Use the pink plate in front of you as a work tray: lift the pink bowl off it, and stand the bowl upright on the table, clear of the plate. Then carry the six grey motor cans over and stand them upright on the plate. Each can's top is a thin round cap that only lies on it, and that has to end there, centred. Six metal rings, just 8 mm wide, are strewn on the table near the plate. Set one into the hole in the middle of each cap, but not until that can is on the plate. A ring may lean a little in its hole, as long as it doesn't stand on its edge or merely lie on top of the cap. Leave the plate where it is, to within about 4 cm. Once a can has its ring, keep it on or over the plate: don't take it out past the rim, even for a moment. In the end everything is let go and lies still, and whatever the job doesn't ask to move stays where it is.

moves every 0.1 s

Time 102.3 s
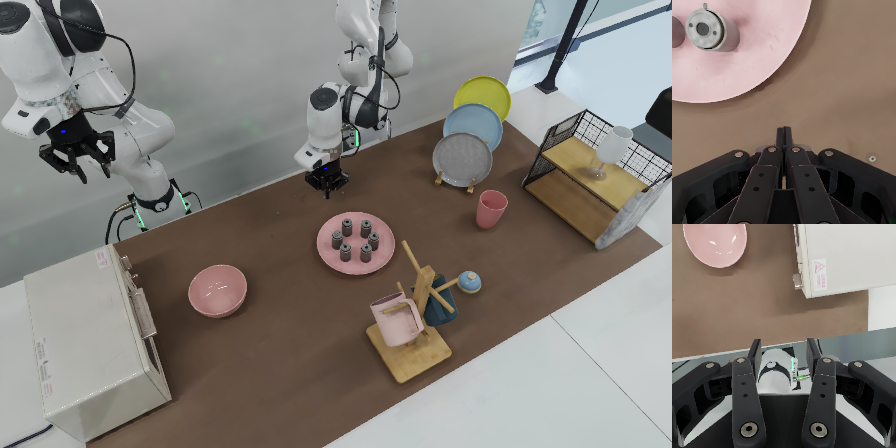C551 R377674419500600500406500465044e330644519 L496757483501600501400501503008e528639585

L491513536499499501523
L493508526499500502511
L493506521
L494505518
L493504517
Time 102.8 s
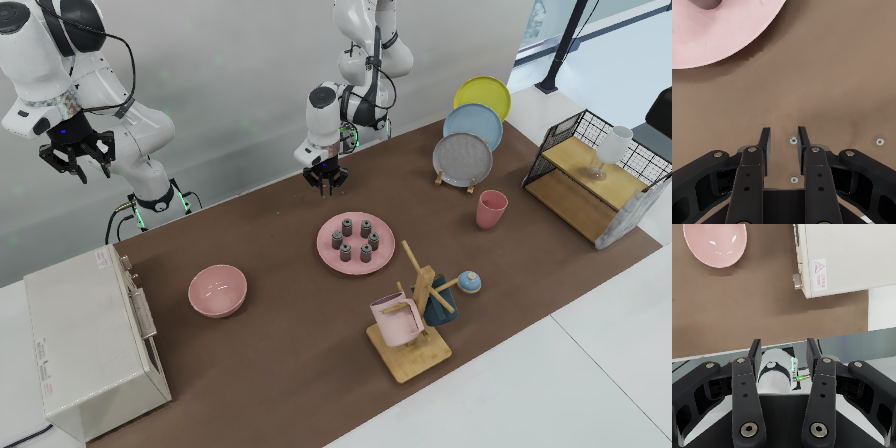C551 R377674419500600500406500465044e330644519 L495762491501600500400501503025e527638590

L493503516
L493502514
L493501513
L493500512
L493500512
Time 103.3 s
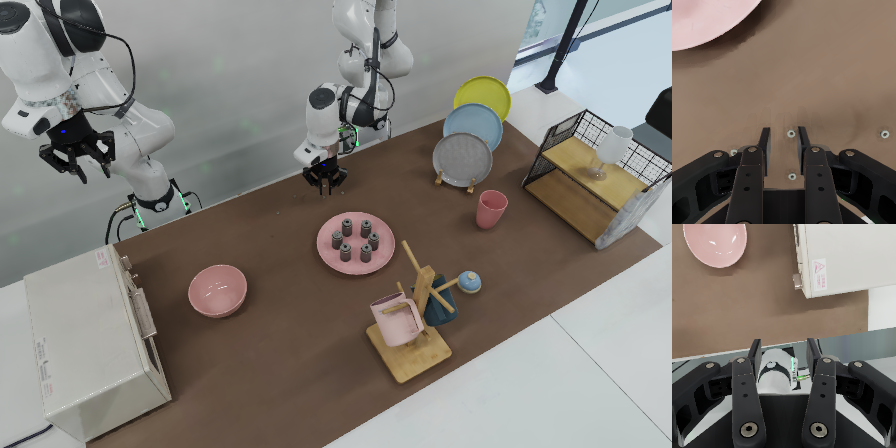C551 R377674419500600500406500465044e330644519 L494765494501600500400501503025e526638591

L493499511
L494497509
L494495507
L495494506
L494494505
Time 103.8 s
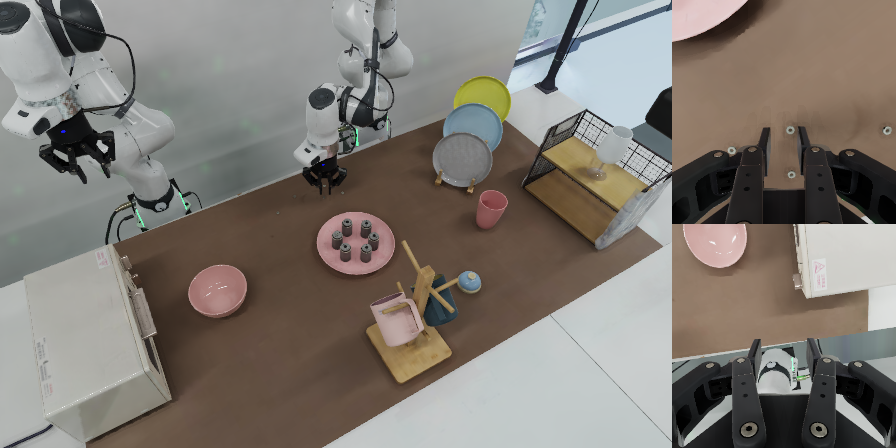C551 R377674419500600500406500465044e330644519 L494766496501600500400501503025e526638592

L494494505
L496494505
L498496504
L500498502
hold
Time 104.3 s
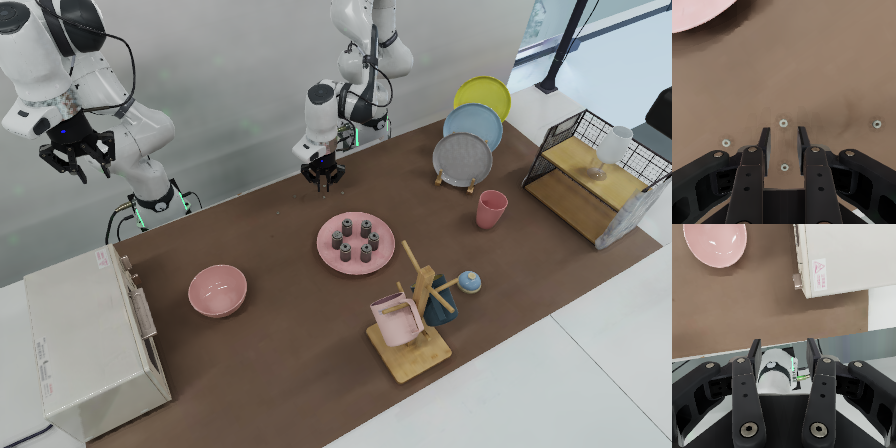C551 R377674419500600500406500465044e330644519 L493765497500600499400500502025e526638594

hold
hold
hold
L500508500
L500514501
L500518501
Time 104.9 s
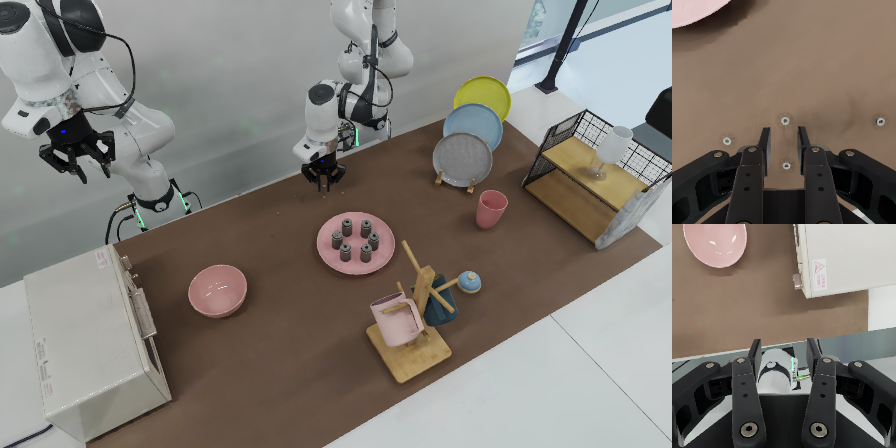C551 R377674419500600500406500465044e330644519 L493766498500600499400500503025e526638594

L499517499
L498517497
L497517495
L497516494
L497516494
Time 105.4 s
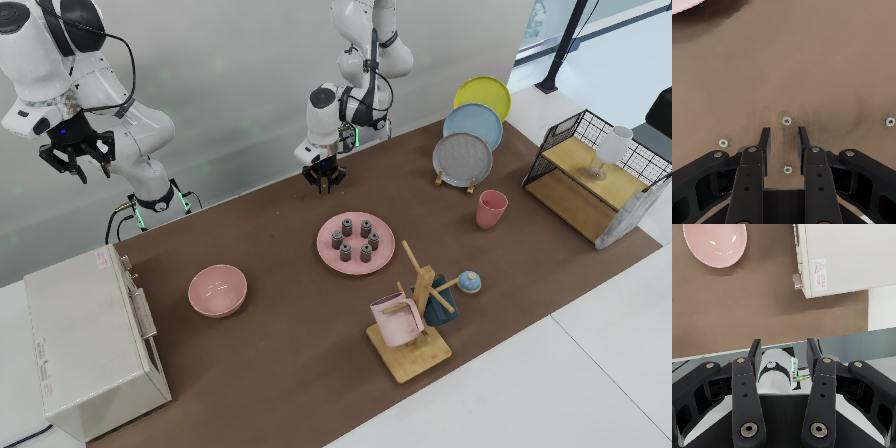C551 R377674419500600500406500465044e330644519 L493769499500600499400500503025e526638593

L498515494
L498514494
L499513494
L499512492
L499511491
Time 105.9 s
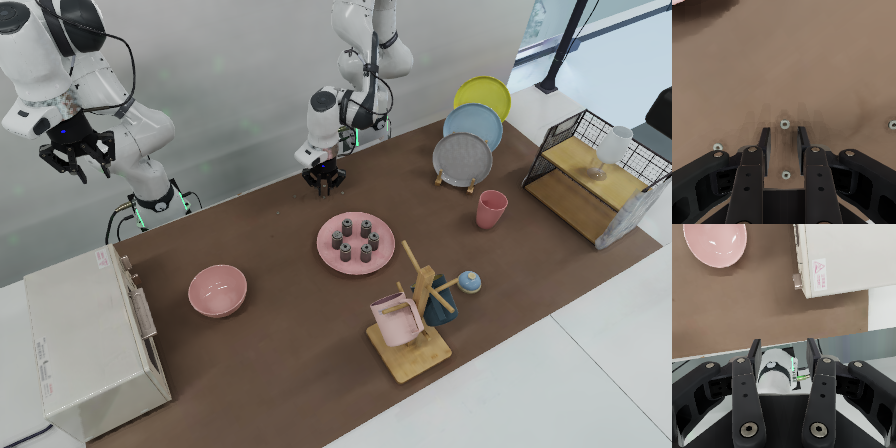C551 R377674419500600500406500465044e330644519 L493771499499600500400499503025e526638591

L499510491
L499509492
L499508492
L500507492
L499506493
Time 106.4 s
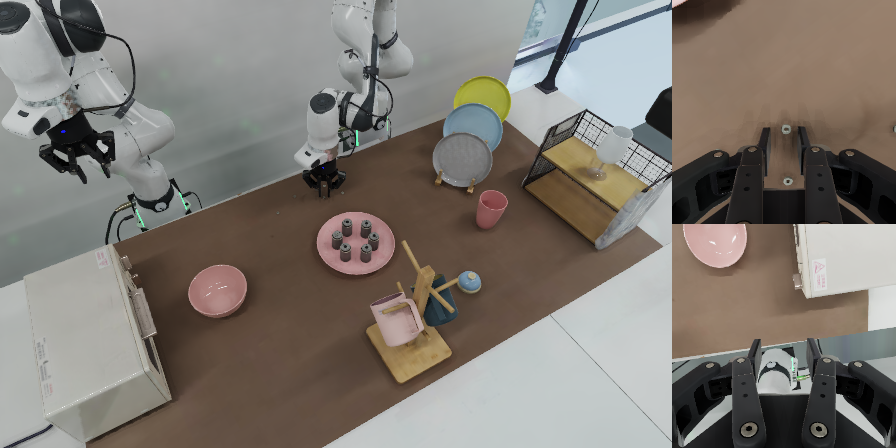C551 R377674419500600500406500465044e330644519 L493773498500600499400500504025e526639589

L498504494
L497501495
L498500497
hold
hold
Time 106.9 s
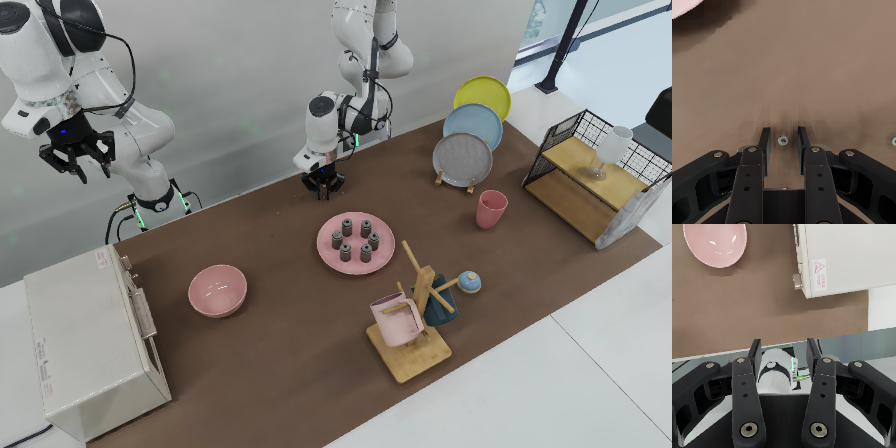C551 R377674419500600500406500465044e330644519 L492774496499600499400499503025e526639587

L501500502
L501500502
L501500502
L501500502
L501500502
L501500502
L501500502
L501500502
L501500502501500499475
L501500502501500499475
L501500502501500499477
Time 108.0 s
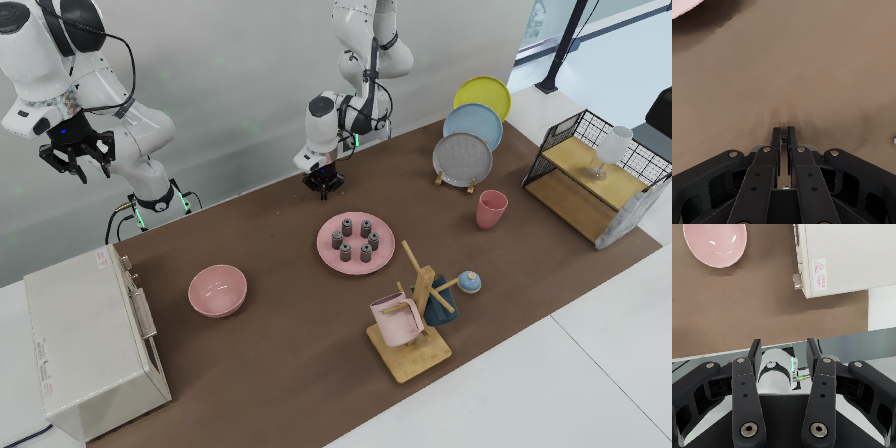C551 R377674419500600500406500465044e330644519 L493774497500600500400500503008e526639587

L499500501500500500492
L499500501500500500493
L499500501500500500493
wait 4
L501490499
L501480498
L505464491
L508449482
L515438469
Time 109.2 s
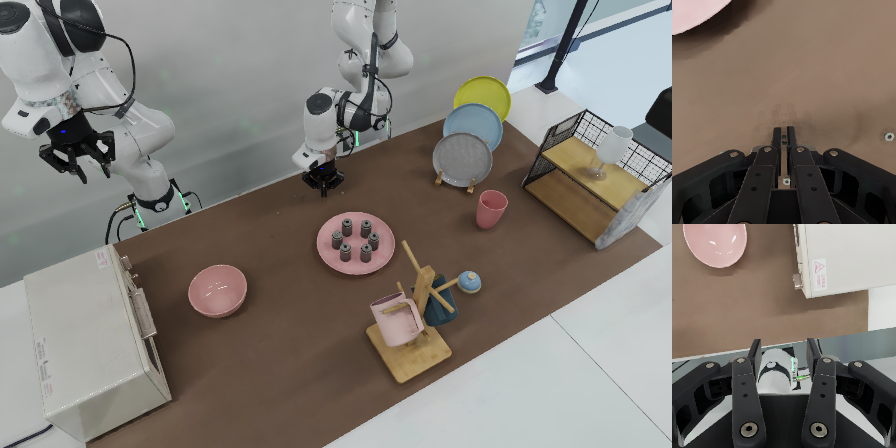C551 R377674419500600500406500465044e330644519 L493767495502600502400502502007e526639588

L521434460
L524448455
L524463453
L523477454
L521491453
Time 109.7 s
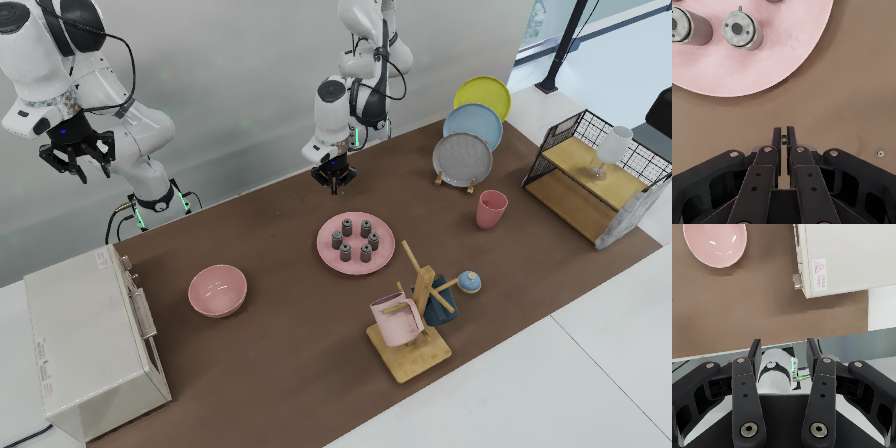C551 R377674419500600500406500465044e330644519 L502751480501600499400502501007e528639588

L519499453
L516503455
L512503465
L510502470
L510500474
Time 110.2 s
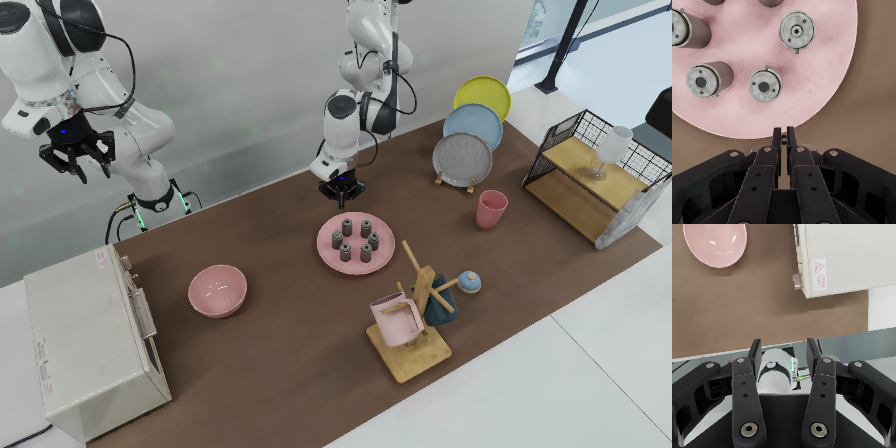C551 R377674419500600500406500465044e330644519 L507753469500600500400500501007e531641577

L510498477
L510497479
L510497481
L508496484
L508497485
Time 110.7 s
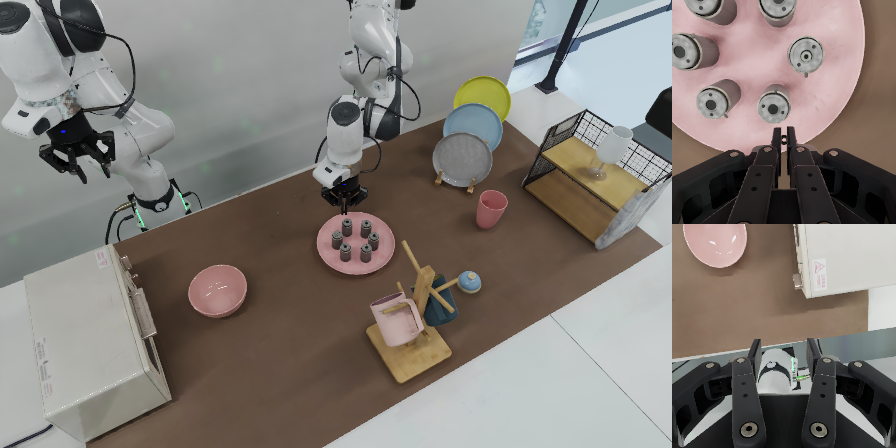C551 R377674419500600500406500465044e330644519 L509754464500600500400500501007e532642573

L508497485
L509497484
L509497484
L508497486
L506497489
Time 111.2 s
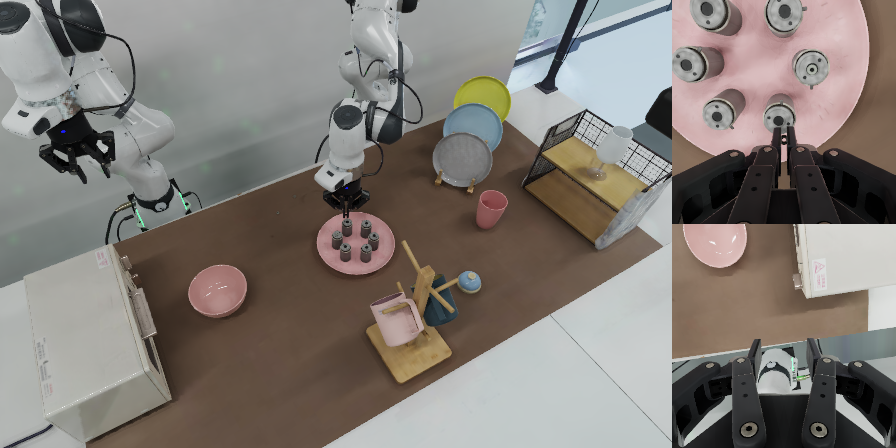C551 R377674419500600500406500465044e330644519 L510755462500600500400500501007e533643570

L505496491
L505495492
L505495492
L505495492
L505496493
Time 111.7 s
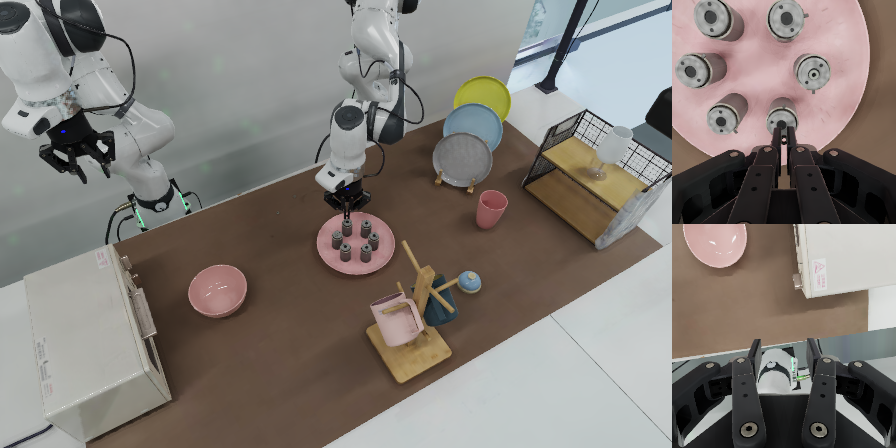C551 R377674419500600500406500465044e330644519 L511754461500600500400500502007e533644570

L503498496
L501500498
hold
L498500500
hold
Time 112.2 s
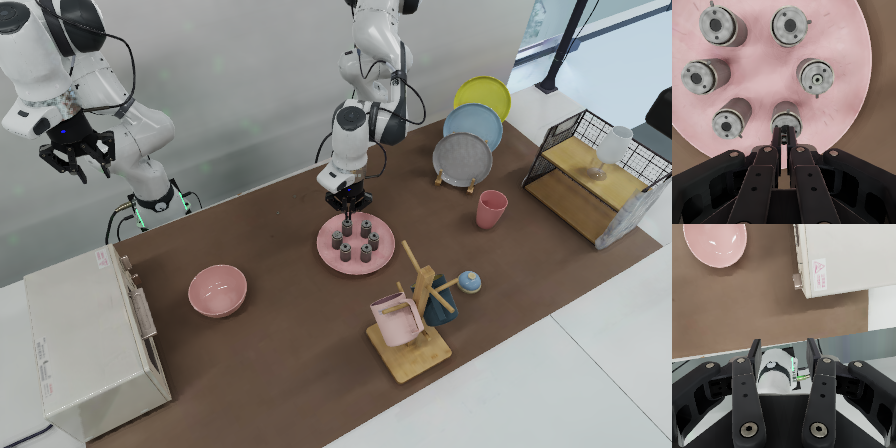C551 R377674419500600500406500465044e330644519 L511754460500600500400500503007e533644569

hold
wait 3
L500503501
L500506501
L500509501
L500512501
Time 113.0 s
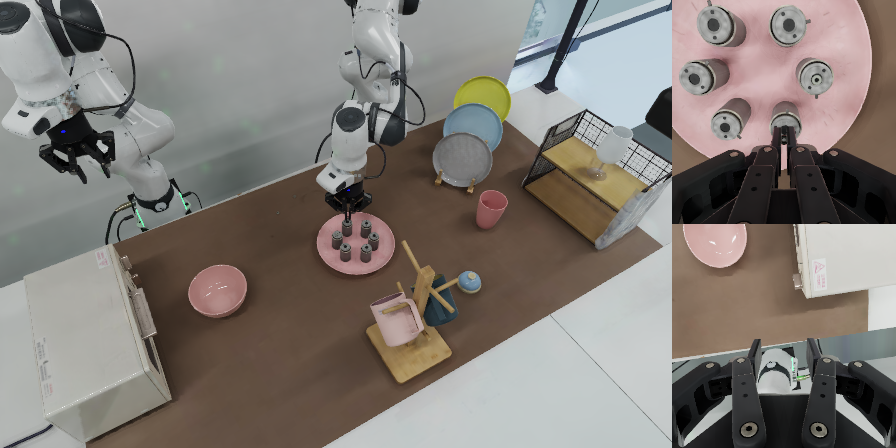C551 R377674419500600500406500465044e330644519 L511755460500600500400500504007e533644569

L500511500
L499510500
L499508499
L499506499
L499504499
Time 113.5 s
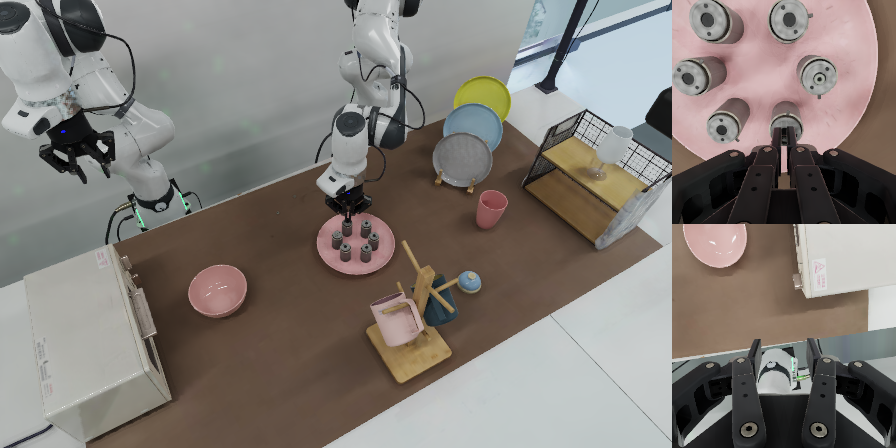C551 R377674419500600500406500465044e330644519 L511757460500600502400500504007e534645567

L499503499
L499503499
L499503499
L500503500
L500503501
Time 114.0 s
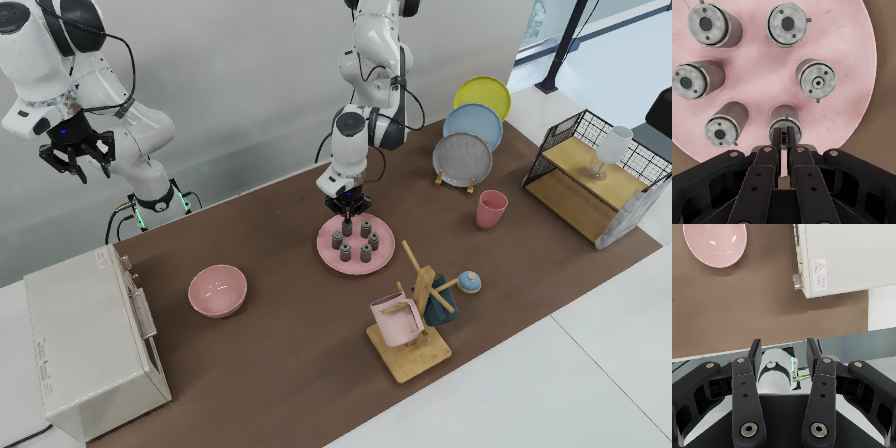C551 R377674419500600500406500465044e330644519 L511758459500600500400500504007e534645567

hold
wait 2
L500498501
L500498501
L500498501
L500498501
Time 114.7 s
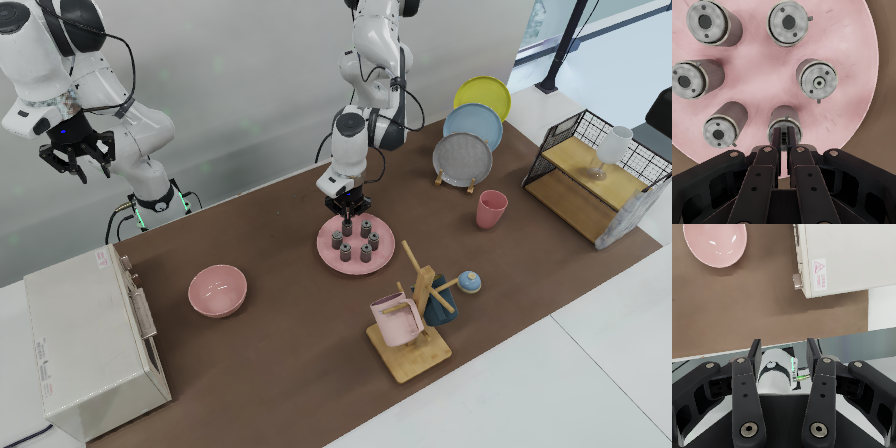C551 R377674419500600500406500465044e330644519 L511758460500600500400500503007e534645567

L500498501500500500514
L501498501500500500506
L501498501500500500506
L501498501
L501498501
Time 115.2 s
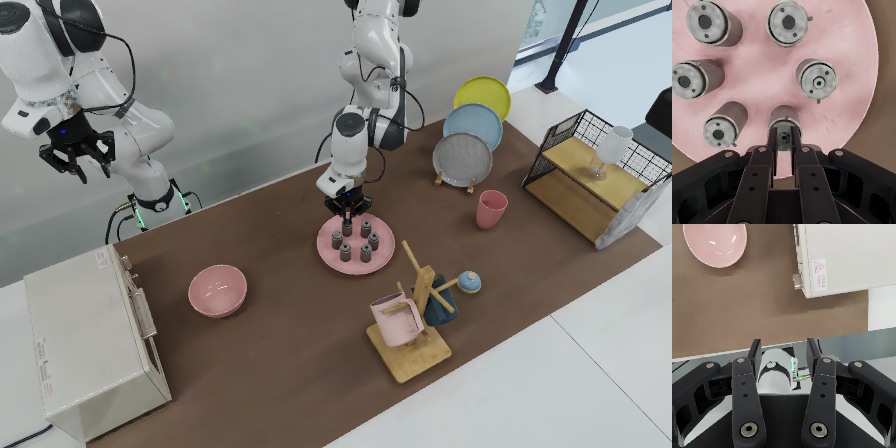C551 R377674419500600500406500465044e330644519 L511758460500600500400500503013e534645567

L501498501
hold
hold
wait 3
L500497501
L500494501
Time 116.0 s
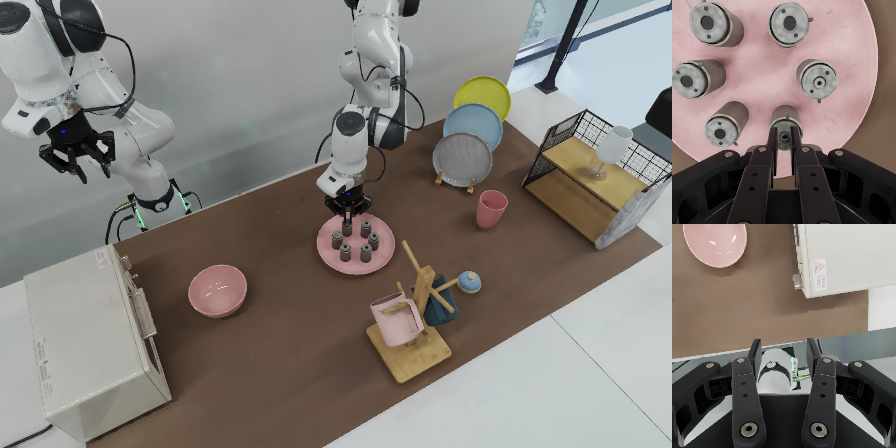C551 R377674419500600500406500465044e330644519 L511758460500600500400500503013e534644568

L500493501
L500493502
L500495502
L499498502
L499500501501500501486
